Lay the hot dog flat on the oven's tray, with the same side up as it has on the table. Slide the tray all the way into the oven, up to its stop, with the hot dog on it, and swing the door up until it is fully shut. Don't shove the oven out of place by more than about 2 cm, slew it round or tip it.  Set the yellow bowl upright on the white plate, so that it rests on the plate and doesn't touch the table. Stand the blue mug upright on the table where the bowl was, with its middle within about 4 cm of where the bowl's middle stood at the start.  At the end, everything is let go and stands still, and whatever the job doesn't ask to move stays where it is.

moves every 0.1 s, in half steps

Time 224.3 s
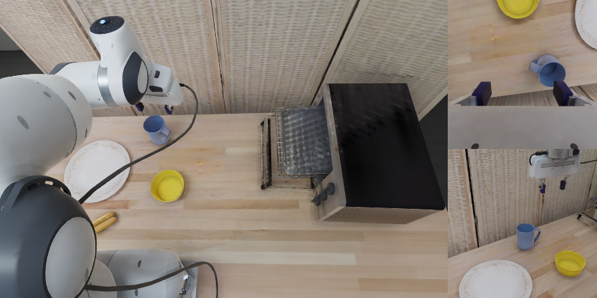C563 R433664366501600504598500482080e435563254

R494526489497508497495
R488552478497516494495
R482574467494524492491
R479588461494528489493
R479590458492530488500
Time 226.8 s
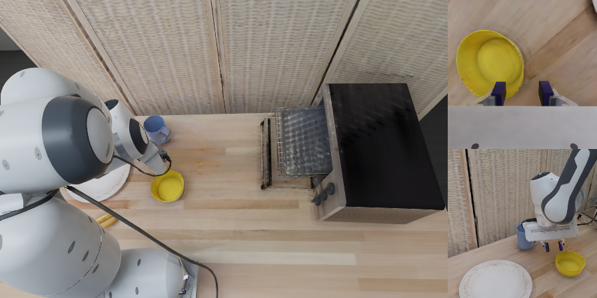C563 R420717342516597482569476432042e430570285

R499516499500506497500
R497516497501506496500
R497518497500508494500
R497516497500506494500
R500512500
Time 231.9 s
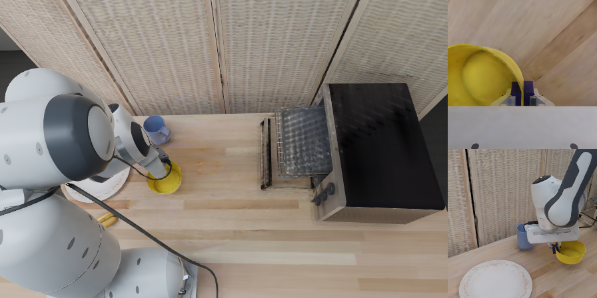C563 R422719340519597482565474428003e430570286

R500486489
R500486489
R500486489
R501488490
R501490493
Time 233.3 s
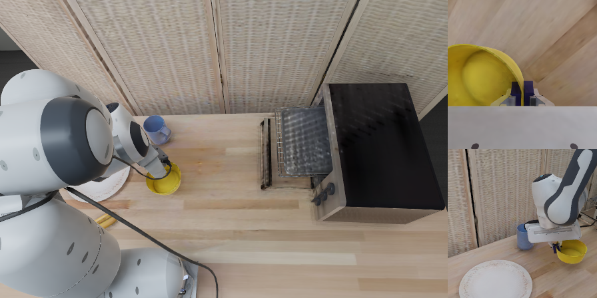C563 R421718339518596481565474429003e430570284

hold
hold
hold
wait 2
R471502508
R441504516
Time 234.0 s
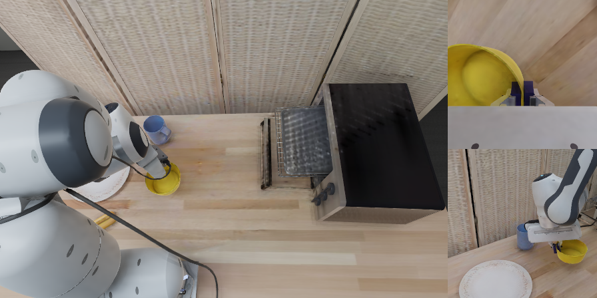C563 R420717339517597481566474429003e430569283

R445504518
R430506525
R420512530
R406516533
R420520530
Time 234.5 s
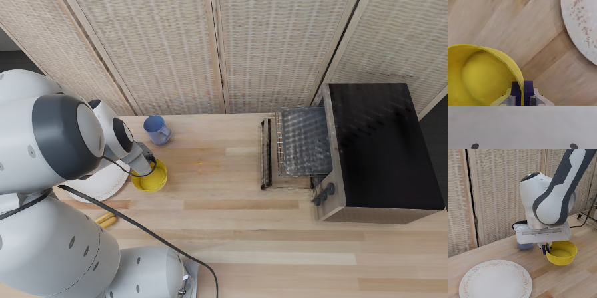C563 R408715341517597482567475430003e427570284

R419522531
R416524534
R407524536
R422524531
R418526530
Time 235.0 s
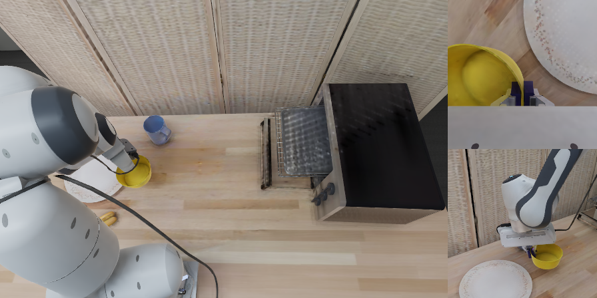C563 R394716345517597482567475430003e422573289

R415526533
R405526535
R420526530
R418528530
R413530532
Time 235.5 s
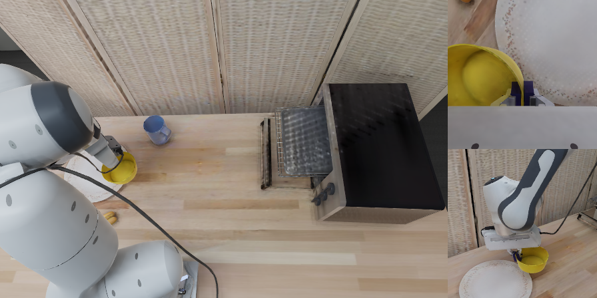C563 R380716349517597482567475430003e418576293

R405530535499506499498
R420530530
R418534530498506496498
R415536530498506496498
R405538535498506496498
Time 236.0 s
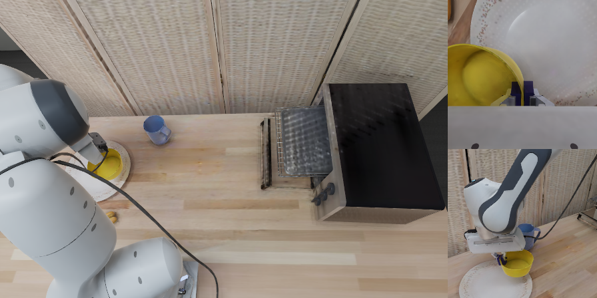C563 R365716353517597482567475430003e413581298

R422538528498506496498
R425546528498506496498
R427554528498506496498
R430556528498506496498
R442554525498506496498
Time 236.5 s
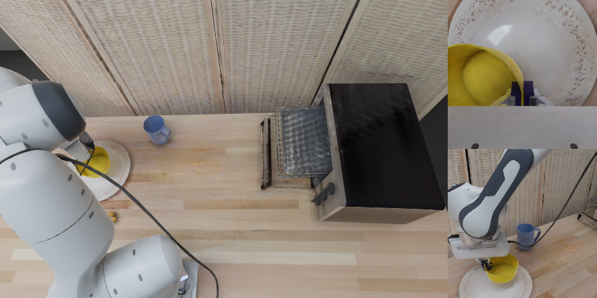C563 R352719357516597482568475431003e407587302

R460560520498506496498
R476562514498506496498
R488564510500504494498
R492560509501504496498
R493556510503504494498
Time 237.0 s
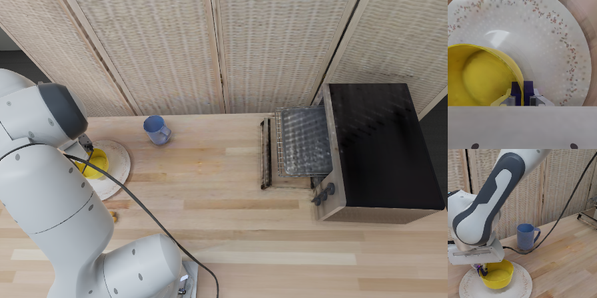C563 R349724358516596479567474431003e404592306

R493554513504504496498
R493552513504504496498
R495554514504504496498
R496552513506504497498
R496548513507504495498
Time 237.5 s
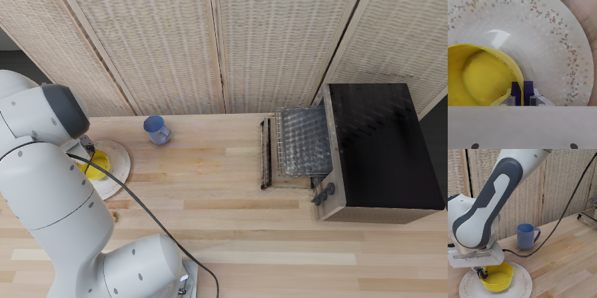C563 R349727358516596478567473431003e404594308

R495542512507504495498
R495538512507502495498
R495536512507502495498
R496536513507502495498
R498536511507504495498
R499536513507504495498
R499536513507504495498
R498536511507502495498
R498536511507502495498
R498536511507502495498
R498536511507502495498
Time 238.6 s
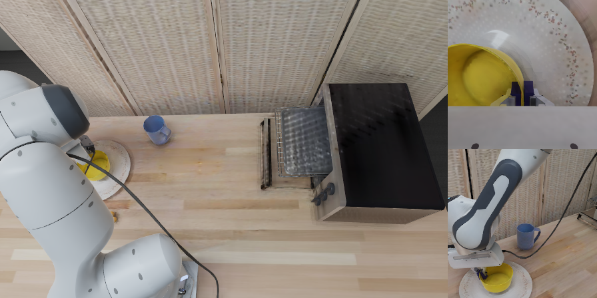C563 R349728358516596479567473430003e403595308

R498536511507502495498
R499532510504502496498
R497524509
R497512506
R500504506
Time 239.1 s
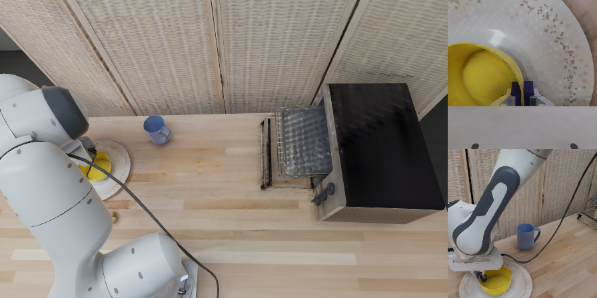C563 R348732359517596480566474429003e401597309

R502504504
R502504504
R503504503
R503504503501500499528
R501504501501500499528
R501504501501500499518
hold
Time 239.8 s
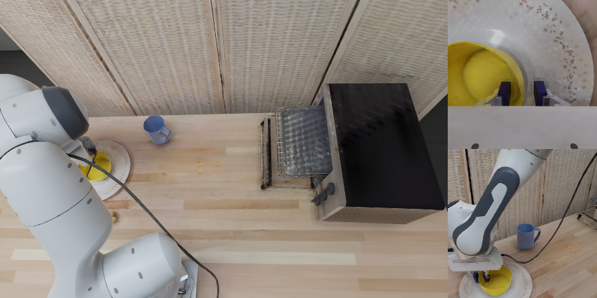C563 R348732359518596480566474429029e401597309

hold
hold
hold
R496474507
R492448512
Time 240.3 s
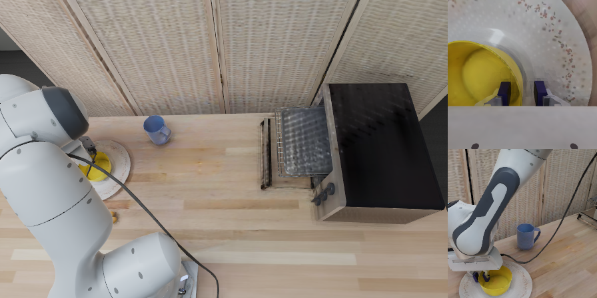C563 R348732360518597481565474429029e401597309

R515418528503500503500
R542396537503500503500
R571402538502500504500
R593420535502498507500
R600440524502498507500
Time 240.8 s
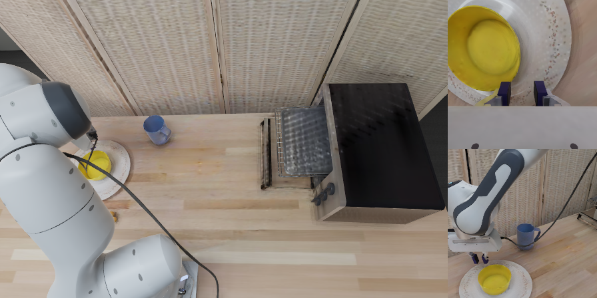C563 R355719370515598486565480427029e407591306

R600456516500496508500
R594464513502496510500
R591466513503496511500
R591466513503498511500
R590464515503498511500
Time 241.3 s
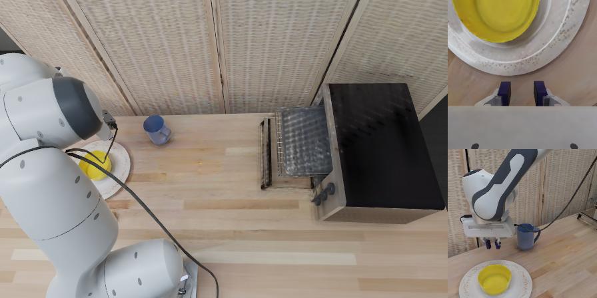C563 R370715378513599490566484427029e414586305

R590464515503498511500
R587464515505498513505
R587464515505498513505
R586466517505498513500
R586466517505496513500
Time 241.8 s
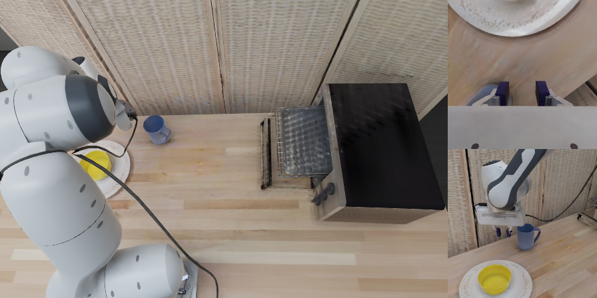C563 R388711386508600495566491426034e421583304

R584468515505496513500
R575470513503498511500
R555474502502498510500
R544478500502498510500
R537482496502496510500
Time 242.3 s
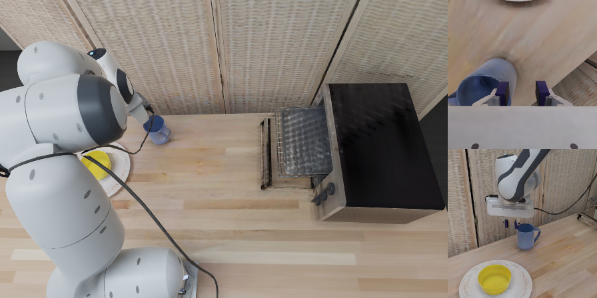C563 R401708392505600498567495426034e426582303

R534484496502496510500
R532484495500498508500
R529484492500498508500
R522484491500498506500
R518488489500498506500
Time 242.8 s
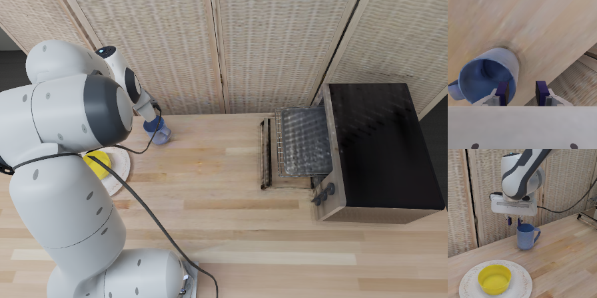C563 R406708394503600499567497426034e428582304

R517492488500498506500
R517494491502498507500
R518496489500498508500
R514496488499498507500
R509496487499498507500
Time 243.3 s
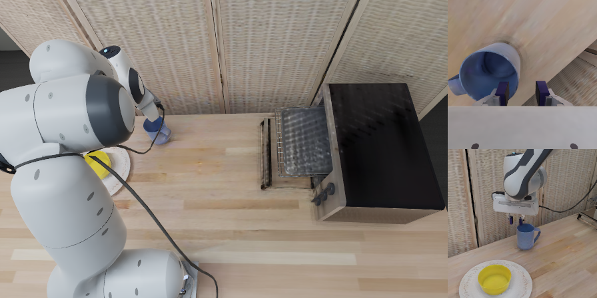C563 R408708395503600500567499426034e429582304

R504494487497498506500
R501494484497498506500
R501494484497498506500
R501494484497498506500
R501494484497498506500
R501494484497498506500
R502494486
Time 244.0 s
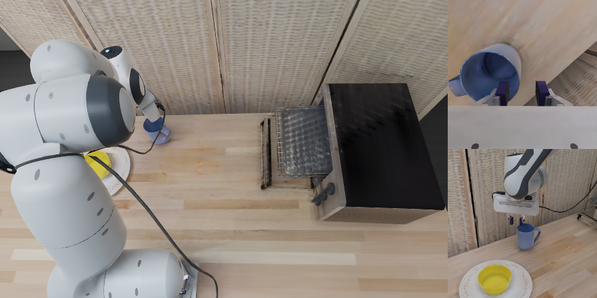C563 R408708394501600500567499426034e430582304

R502492489
R501492493
R498492496
R497496497
hold
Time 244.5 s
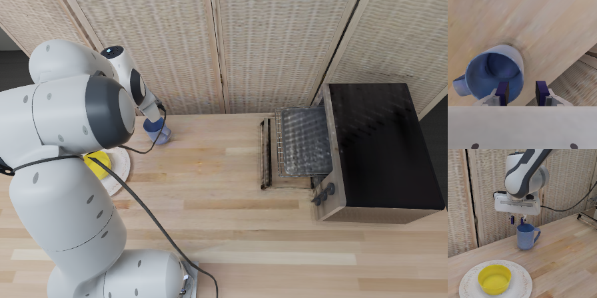C563 R409707393500600499568499427034e430581303

hold
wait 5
R500518500
R500538500
R499554501
R499568504
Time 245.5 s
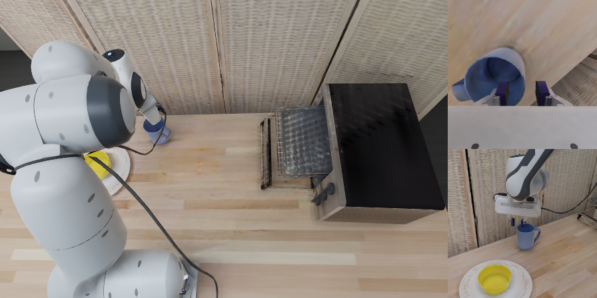C563 R408710392500600499568500427034e430582303

R500566508
R502560510
R503542511
R503528514
R505518515503500497466
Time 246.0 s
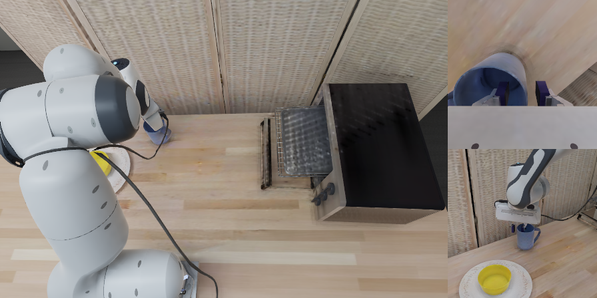C563 R408717391498600499568500427034e430585307

R503512517503500497466
R505512515501500496482
R505514513
R505514513
R503514514
R503496514
R503478514
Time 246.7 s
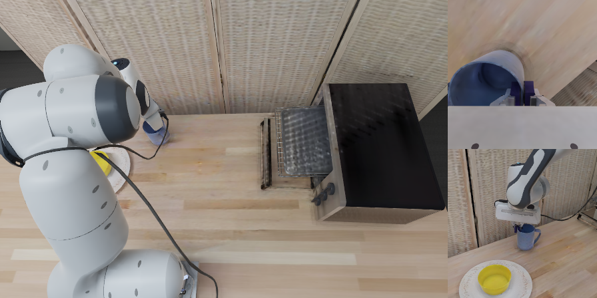C563 R408717392498600500568501426004e430584307

R505450513
R505426510
R503436506
R503456503
R501480499
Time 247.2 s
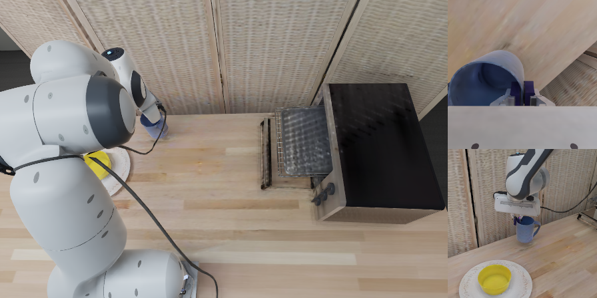C563 R409708394499600501568501427004e430581303

R498496496
R498502496
R498502496
R498502496
hold
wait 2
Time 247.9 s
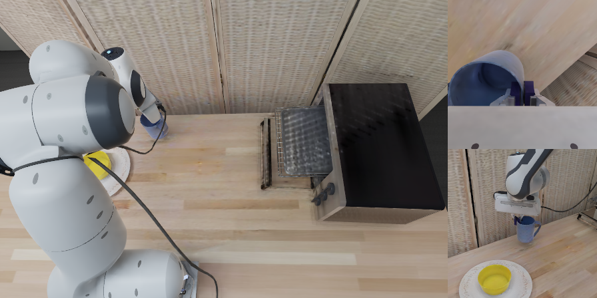C563 R409708393500600500568500427004e430581302

hold
R499498504
R500498506
R500498506
R502498507
R503500506
R503500506
R502500504
R502500504
R503500506
R503500506
R503500506
R503500506
R503500506
R502500504
R502500504
hold
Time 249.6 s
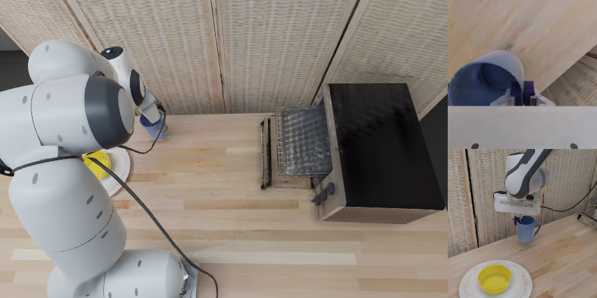C563 R408708393500600500568500427004e430581302

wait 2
R506502476
R514504450
R520504423
R525500403
R527496397
R530492391507498501497
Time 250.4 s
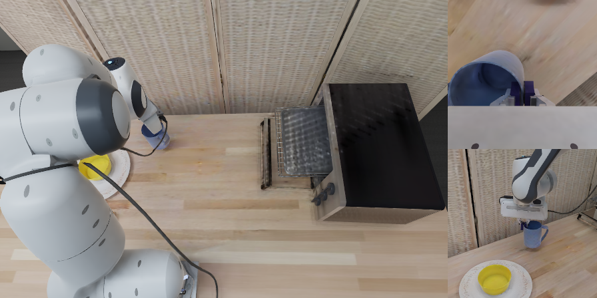C563 R411710381501600497567497426004e430577297

R531492390507498501497
R531490390507498501497
R533490391507498501497
R533490391507498501497
R531492395507498501497
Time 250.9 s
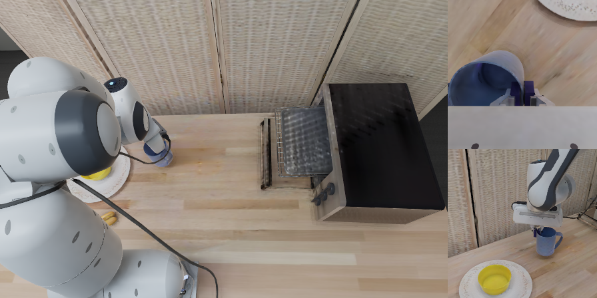C563 R416711363501600497567497426004e431571287

R531492395507498501497
R531494395507498501497
R531494398507496501497
R530498405507496501497
R526502415508496500497
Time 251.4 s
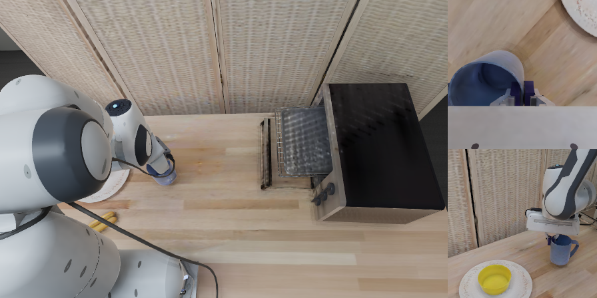C563 R420712345500600497567498426004e432567279

R523502428508498500497
R519500447508498500497
R514506467507498501497
R511510483507498501497
R510514493506498500497
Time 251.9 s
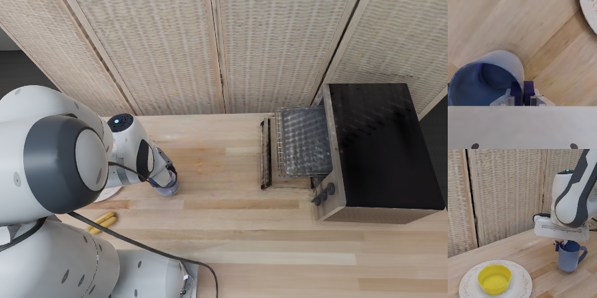C563 R422715337500600497567498426004e432566276

R510518495506496500497
R507518498506496500497
R507522498506496500497
R506522500506496500497
R506524500506496500497
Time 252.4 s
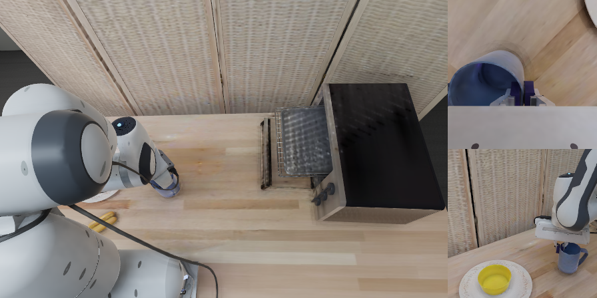C563 R422717337500600498567499426004e432567278

R503520500
R503516500
R503514500
R503514500
R503514500
R503514500
R503514500
R503514500
R503514500
R503514500503498500525
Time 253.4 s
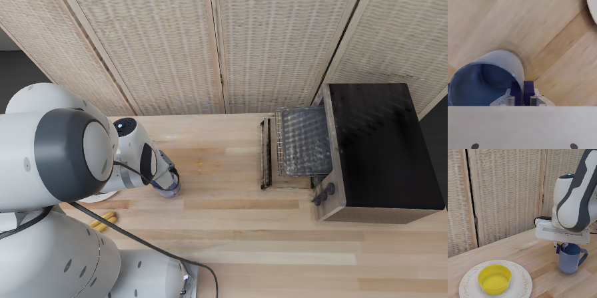C563 R422718337500600498567499426008e432568279

R503514500503498500525
R501514499503498500516
R501510501
R502506504
R500504506
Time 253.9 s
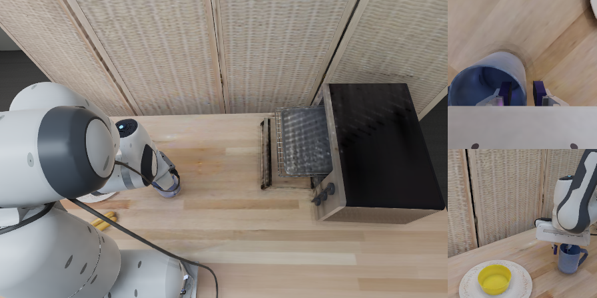C563 R423719336500600498567498426027e432568279

R500504506506498500500
R500476506506498500500
R502446504
R480412487506500500506
R459386468504500498506
R440400447504500498511
R432424432506500497509
